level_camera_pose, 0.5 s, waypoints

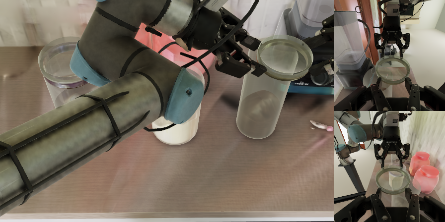R 258 592 574, -82 57 0, 0 0 100, 61. L 161 591 574, 81 58 1, 1 0 -100, 60. Camera 861, -1 79 61, 100 1 0
R565648394418557500500500600061 L540648393581558501501500400060

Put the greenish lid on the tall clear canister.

R563648399418557499499500600060 L540648399582558500500500400060
